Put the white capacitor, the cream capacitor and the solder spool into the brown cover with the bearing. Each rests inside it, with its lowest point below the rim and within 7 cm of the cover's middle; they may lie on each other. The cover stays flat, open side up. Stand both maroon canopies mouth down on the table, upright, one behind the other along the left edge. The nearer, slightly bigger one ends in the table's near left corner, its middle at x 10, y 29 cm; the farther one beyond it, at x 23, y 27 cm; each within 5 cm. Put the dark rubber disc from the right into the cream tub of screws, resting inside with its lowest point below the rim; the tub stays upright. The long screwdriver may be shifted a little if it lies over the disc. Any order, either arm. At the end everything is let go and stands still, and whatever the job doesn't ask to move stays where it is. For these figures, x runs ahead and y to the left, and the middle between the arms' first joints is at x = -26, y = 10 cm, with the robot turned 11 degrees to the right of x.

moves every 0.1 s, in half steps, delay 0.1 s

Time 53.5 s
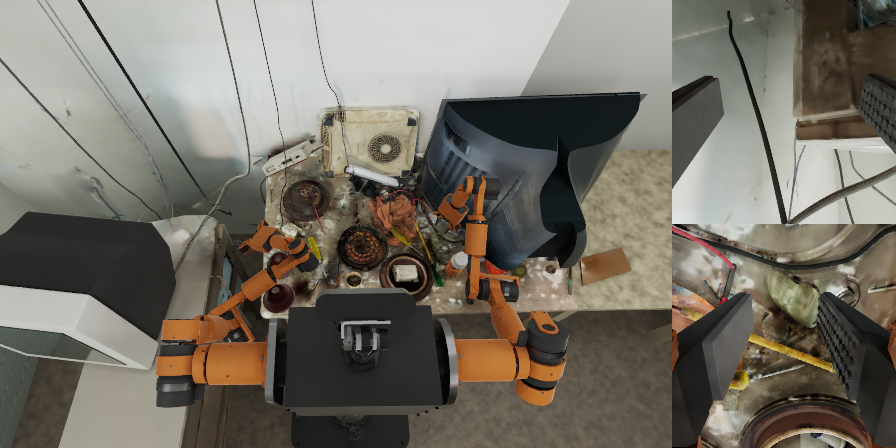C562 R597841427500600506557505418037e604790349 L418828413434561544444500417070e417802331

R456550469489552504500
R467536457492530501500
R484520472496514499500
R495504494
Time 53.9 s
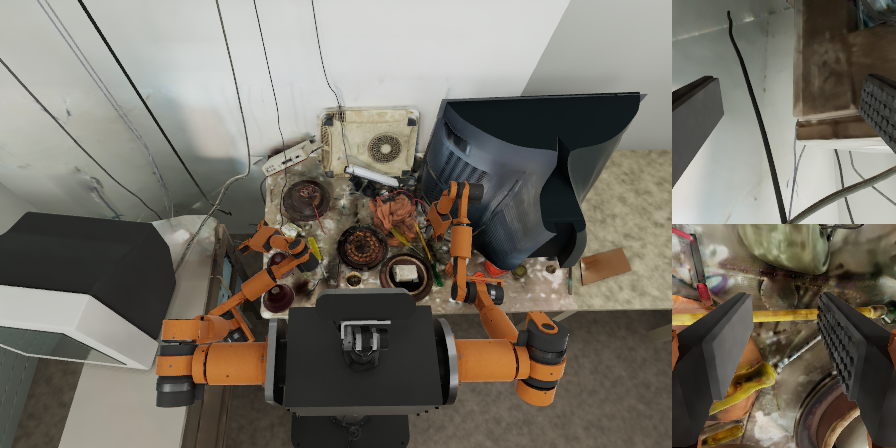C562 R590850420499600499531500405037e597791347 L418828413434561544444500417070e417802331

hold
hold
R504474495500496500500
R506446492500492500500
R512420484502488501500
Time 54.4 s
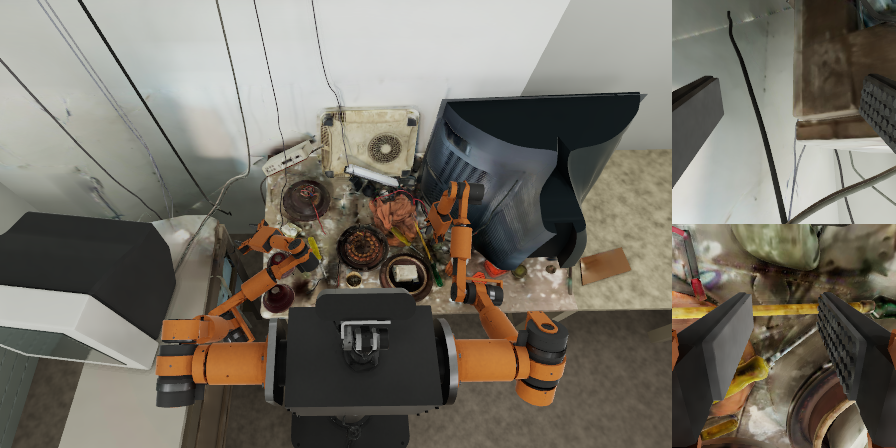C562 R590844419499600499535500406037e597791348 L418828413434561544444500417071e417802331

R517402475500484500500
R527402462500480500500
R532408452500476500500
R543424437500472500500
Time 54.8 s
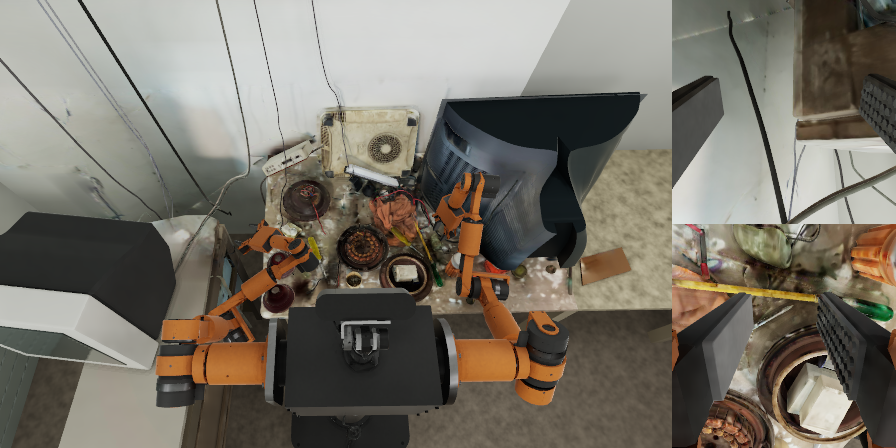C562 R595823410498600499549500413037e603789350 L418828413434561544444500417071e417802331

R548434428500468500500
R555458419500466500500
R560478412500466500500
R561506408500466500500
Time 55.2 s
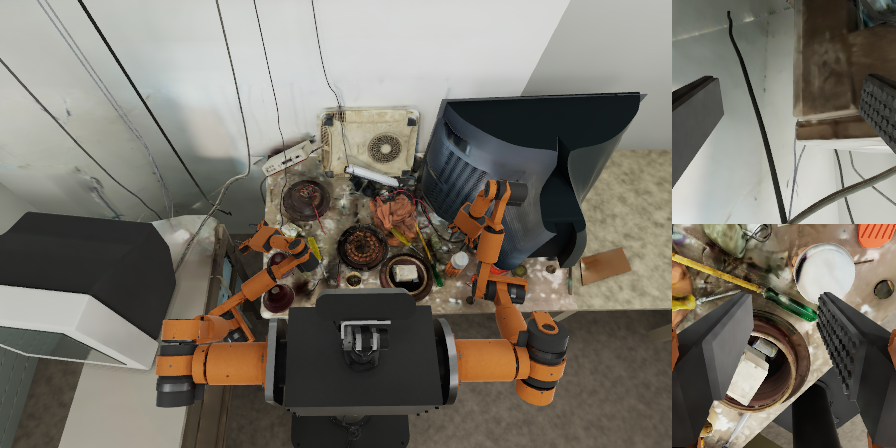C562 R606813393499600499571500430037e615792346 L418828413434561544444500417071e417802331

R559528411500464500500
R554552418498466499500
R550570425500470500500
R542584436500474500500
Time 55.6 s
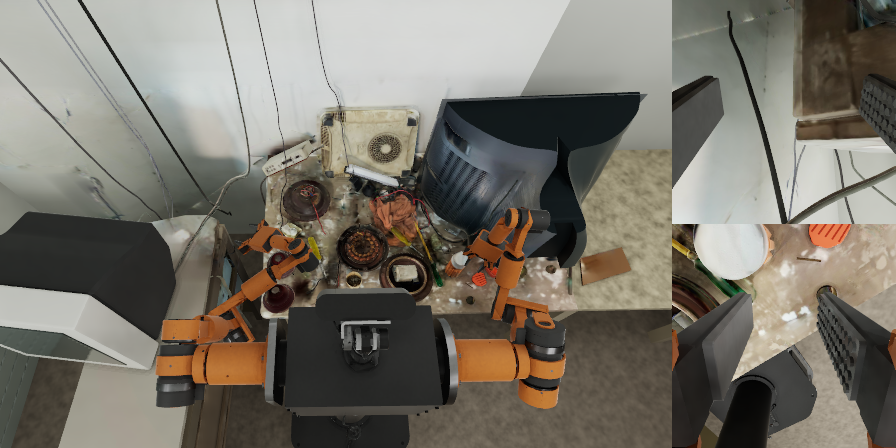C562 R618823375498600499587501451037e628800329 L418828413434561544444500417071e417802331

R534594446498478499500
R525600458498480499500
R518606466500484500500e530518396
R511586476500488500500e523510422
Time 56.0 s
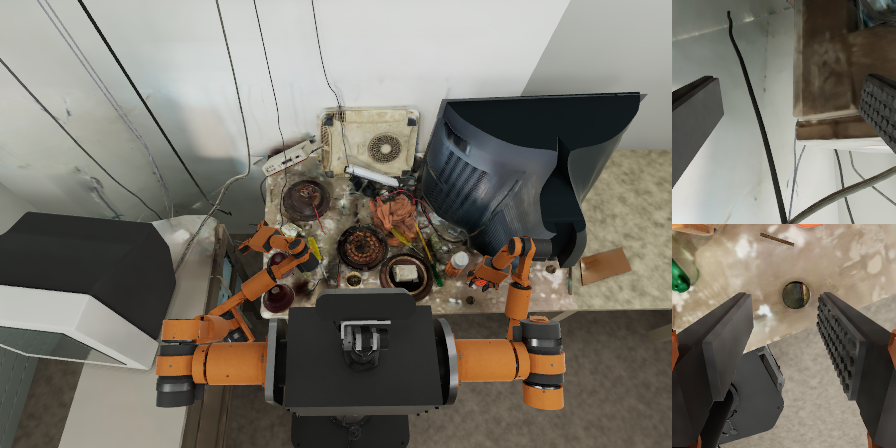C562 R623844367499600500594501465037e634807308 L418828413434561544444500417071e417802331

R508568483497492500500
R503536492
R500508497
hold
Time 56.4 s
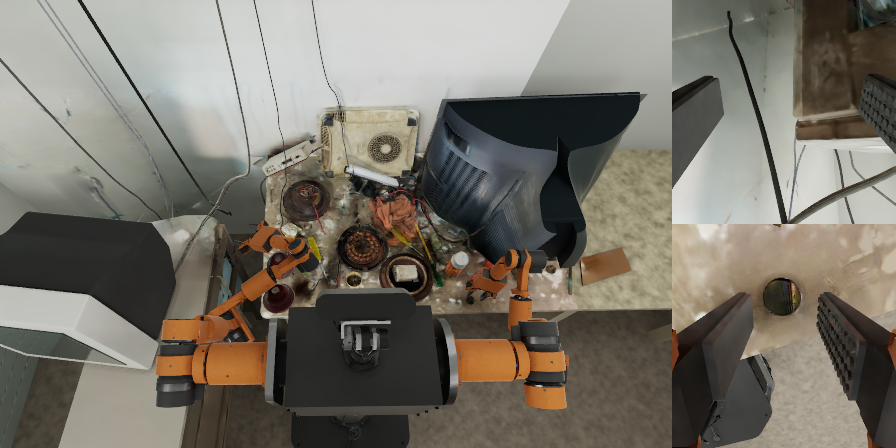C562 R625853365499600499595501468037e636808298 L418828413434561544444500417071e417802331

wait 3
R497524498
R495546496501500498500
R496546495
R498538499
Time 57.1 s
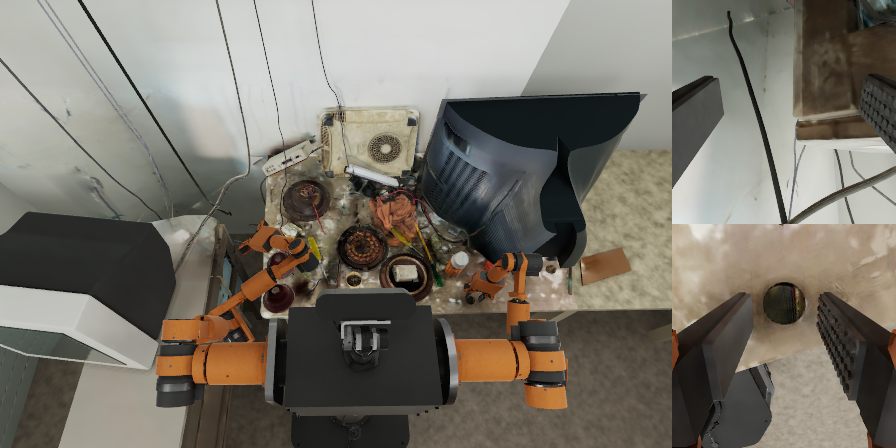C562 R624860365499600500595501468037e636808295 L418828413434561544444500417071e417802331

R500528500
R498518499
R500508500
hold
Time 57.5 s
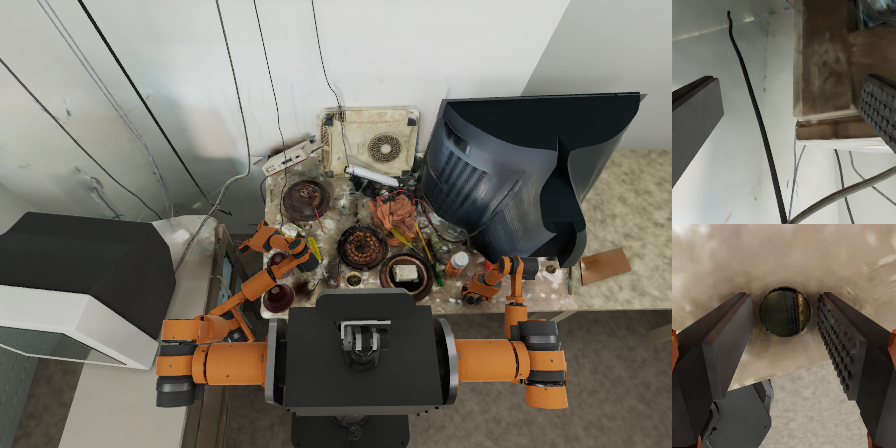C562 R624864365499600500595501468037e635809293 L418828413434561544444500417071e417802331

R500500500500500500495
R500500500500500500495
R501500498500500500495
R500500500500500500492
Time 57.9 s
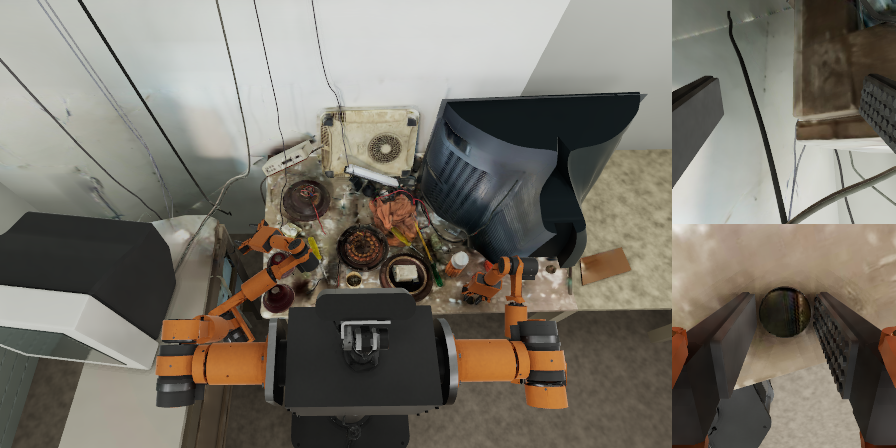C562 R624864365499600499595500468033e635809293 L418828413435561544444500417071e417802331

R498502499500500500495
R500500500500500500492
R500500500500500500492
R500500500500500500495
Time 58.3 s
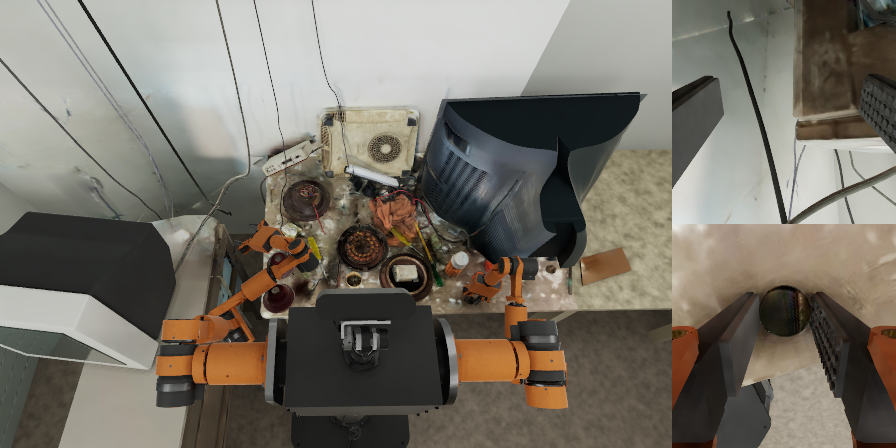C562 R624864364499600499595500468029e635809293 L418828413435561544444500417071e417802331

R500500500500500500506
hold
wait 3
R500480500
R500458500
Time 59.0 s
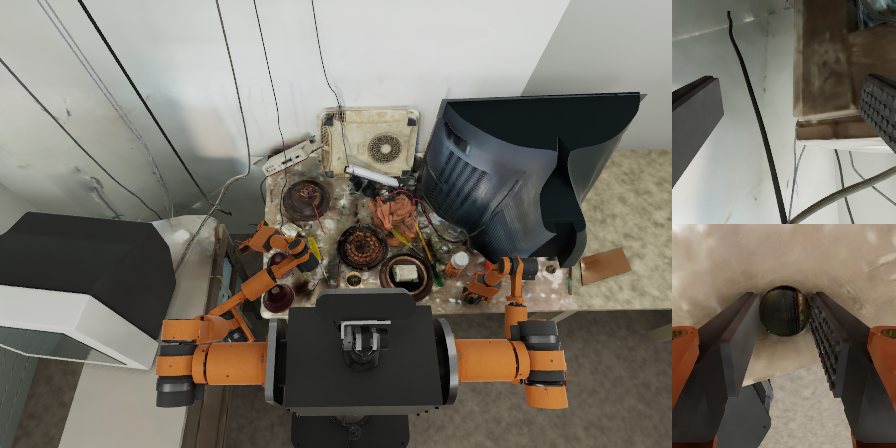C562 R624863364500600499595500468029e635809295 L418828413435561544444500417071e417802331

R488436503
R475420506
R446426511
R421438514
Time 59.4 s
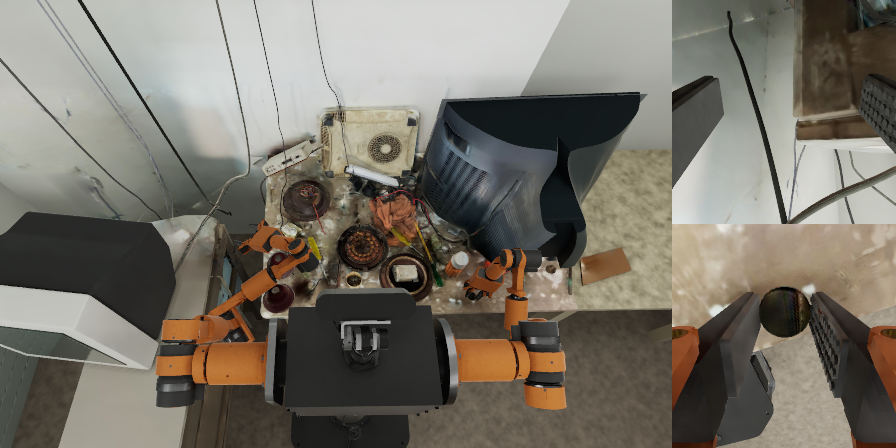C562 R618848365500600499595500468029e632808303 L418828413435561544444500417071e417802331

R405452518
R401460520
R397470519
R397476519
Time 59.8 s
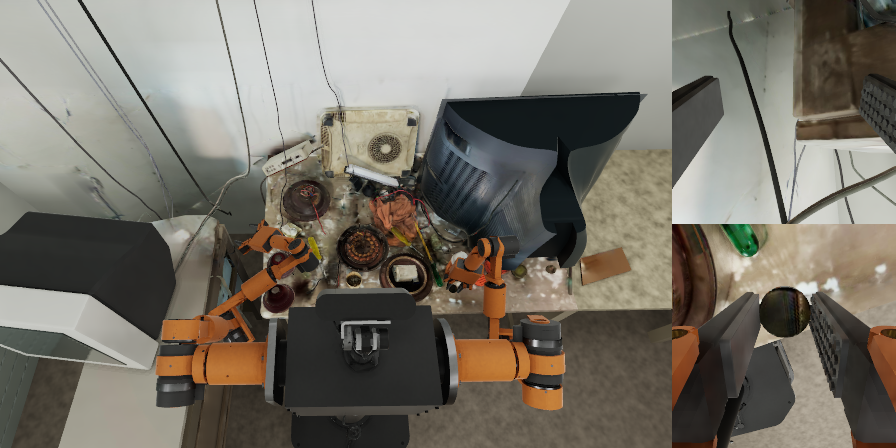C562 R597839369500600499595500468029e618808316 L418828413435561544444500417071e417802331

R395482518
R395486518
R391488517
R393490518
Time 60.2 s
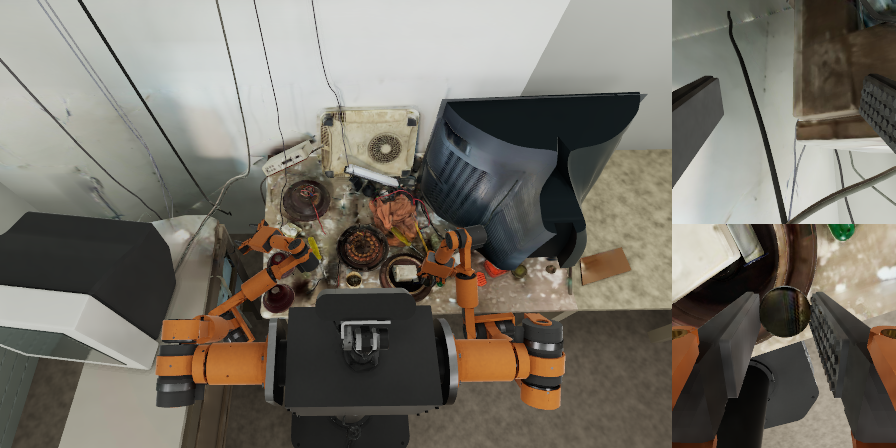C562 R574836372500600499595500468029e601806323 L418828413435561544444500417071e417802331

R394496516
R394498516
R394502516
R394504516
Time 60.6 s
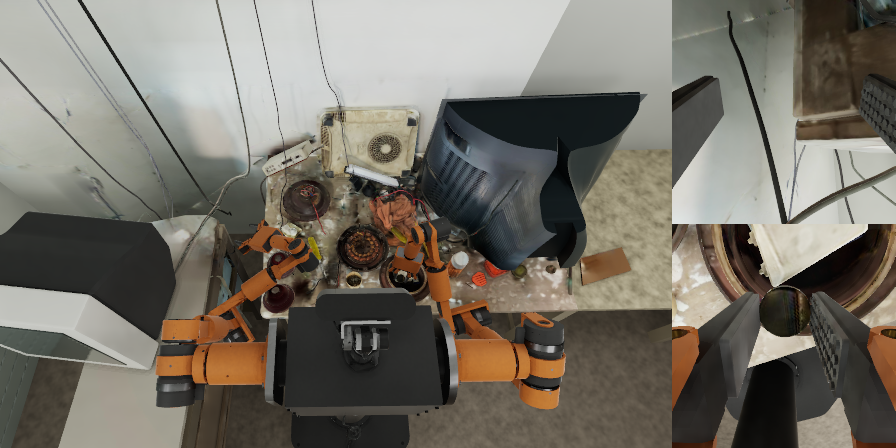C562 R551836376500600499595500468029e585802327 L418828413435561544444500417071e417802331

R394510516e444474520
R395514518e450472522
R399522516
R401528514
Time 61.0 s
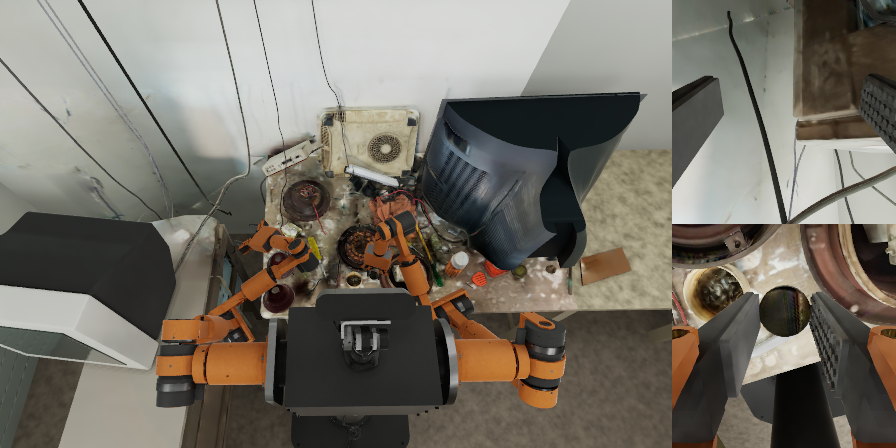C562 R529840379499600499595500468029e574797330 L418828413435561544444500417071e417802331

R423530511
R448534508e489486517
R475518503e504494518
R498502503
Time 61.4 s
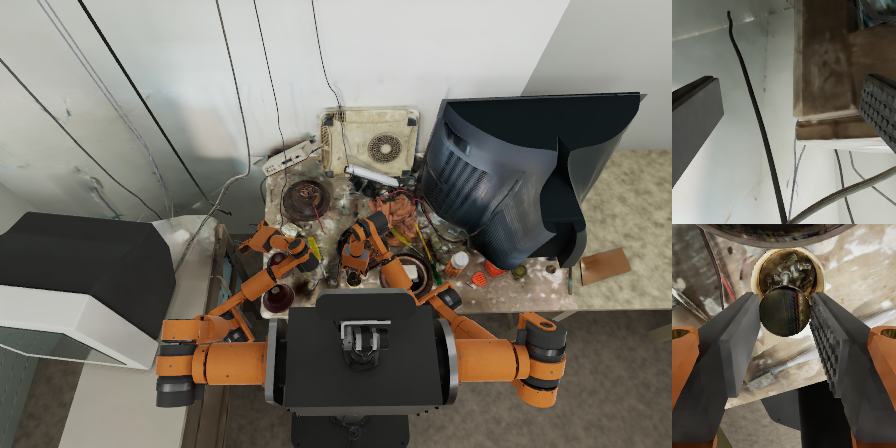C562 R516845381499600499595500469029e567794331 L418828413435561544444500417071e417802331

hold
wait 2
R504516501
R509532502
R507534501
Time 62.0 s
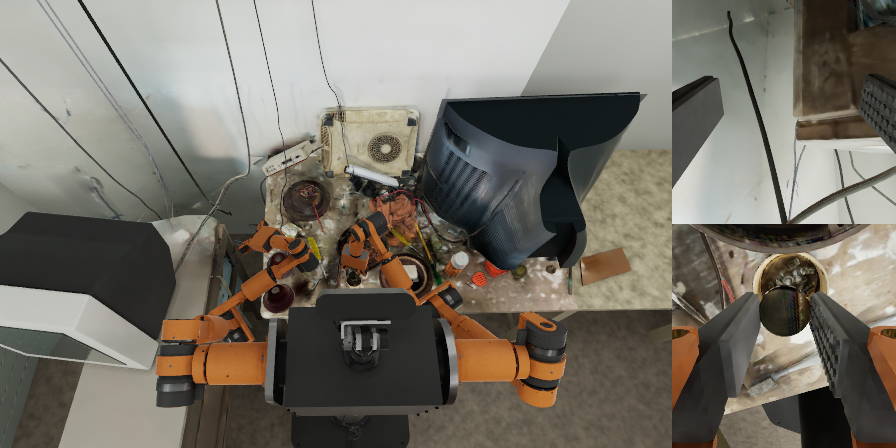C562 R517848382499600499595501468029e569794332 L418828413435561544444500417071e417802331

R503528500e520504510
R500526500e522502514
R502528501
R500514500
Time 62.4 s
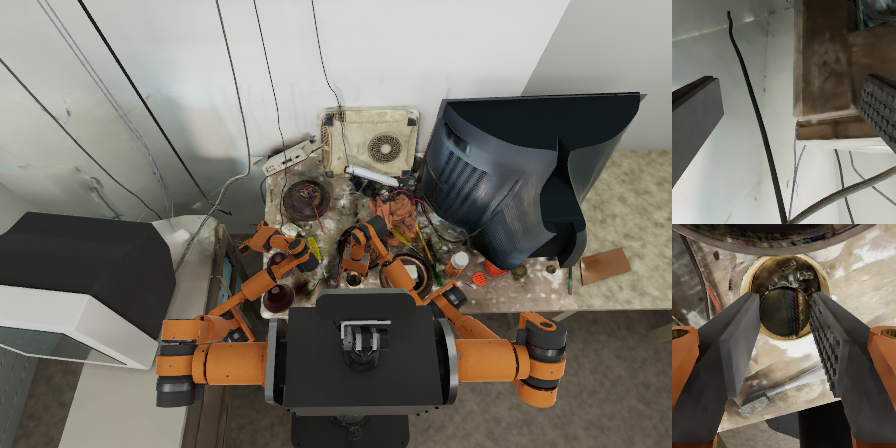C562 R517854382499600499595501469029e572795332 L418828413435561544444500417071e417802331

hold
hold
hold
R500500500500500500514
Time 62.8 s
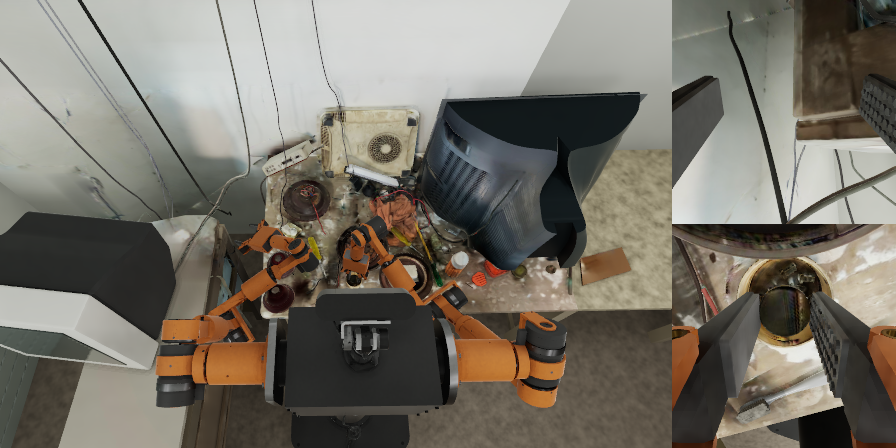C562 R518855382499600499595500469029e572796332 L418828413435561544444500417071e417802331

R500502500500500500507
hold
hold
hold
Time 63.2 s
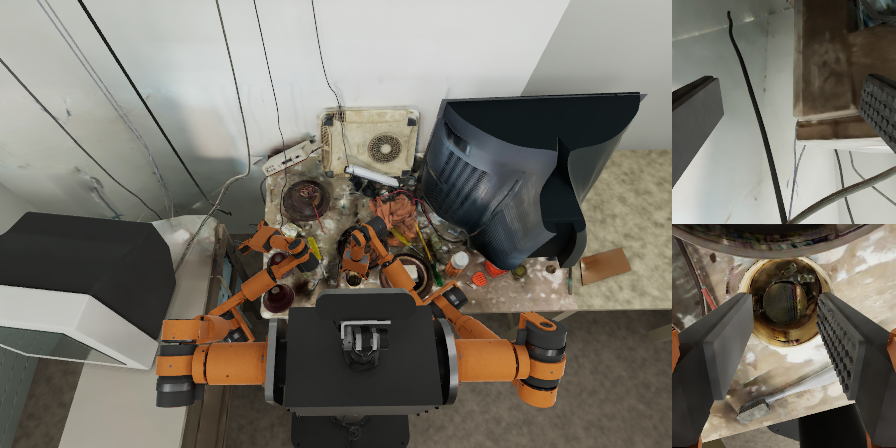C562 R518855382499600499595500469037e572796332 L418828413435561544444500417071e417802331

hold
R500476500
R500454500
R500432503
R500414503e500472543
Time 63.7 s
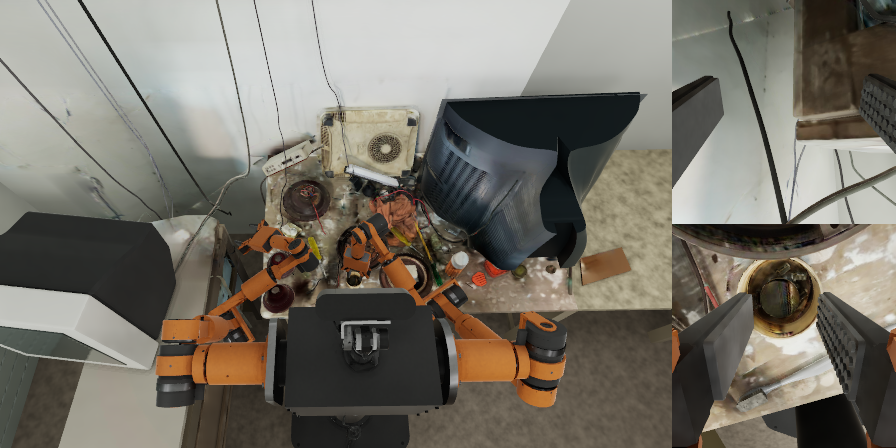C562 R519847382500600499595499469037e572794335 L418828413435561544444500417071e417802331

R499426502e503472542
R500444503
R502470501
R500492500
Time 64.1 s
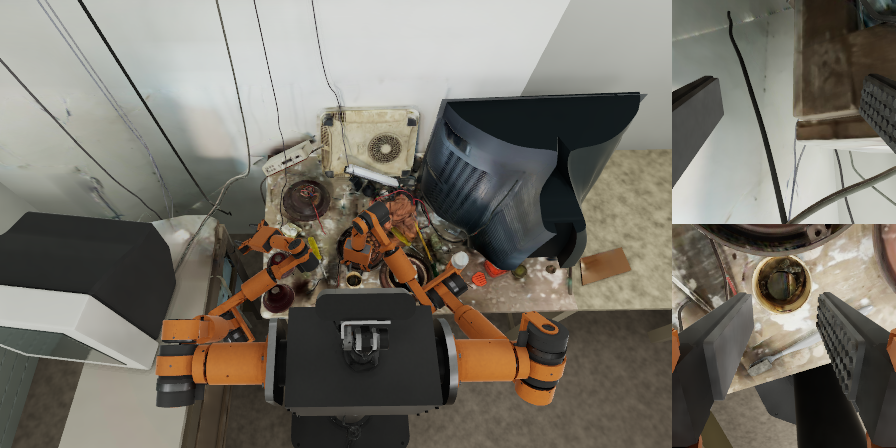C562 R518834382500600499595500469037e572790341 L418828413435561544444500417071e417802331

hold
hold
hold
hold
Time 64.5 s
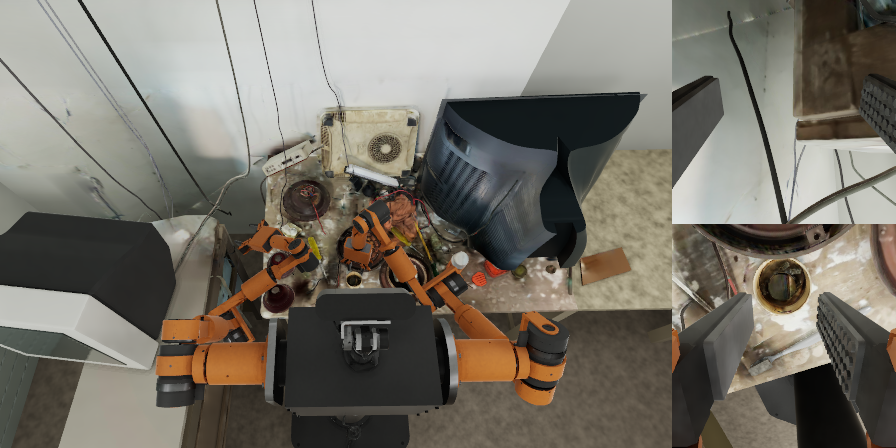C562 R519834382500600499595500469037e572789341 L418828413435561544444500417071e417802331

hold
hold
hold
hold
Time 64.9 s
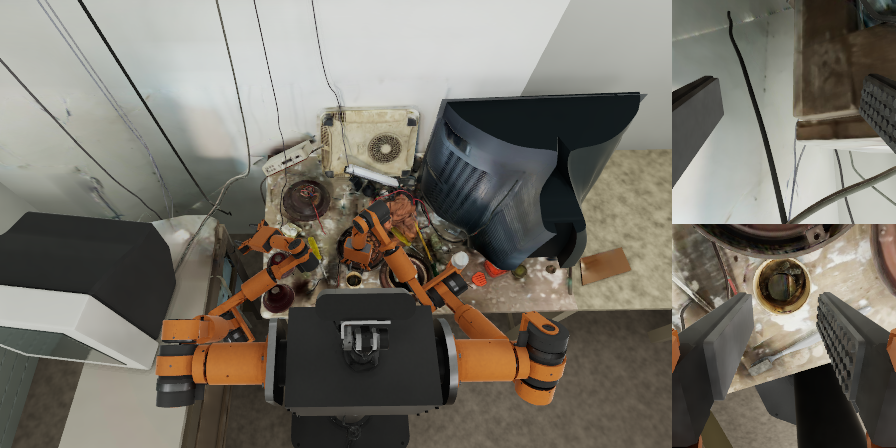C562 R519834382500600499595500469037e572789341 L418828413435561544444500417071e417802331

hold
hold
hold
hold
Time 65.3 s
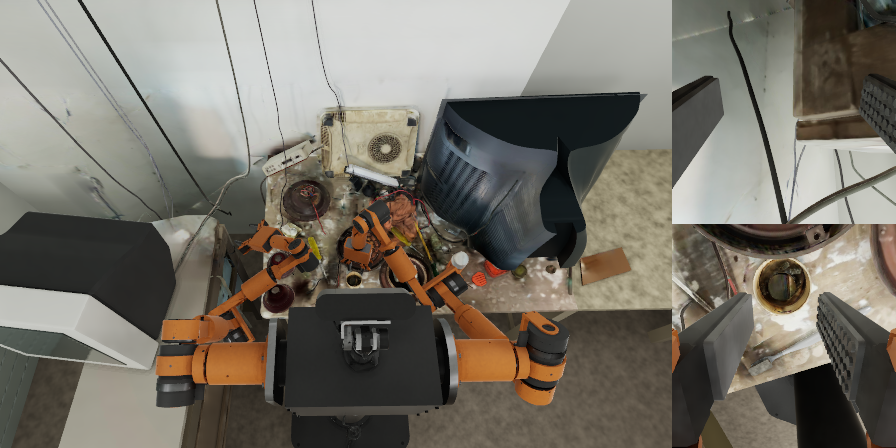C562 R519834382500600499595500469037e572789341 L418828413435561544444500417071e417802331

done
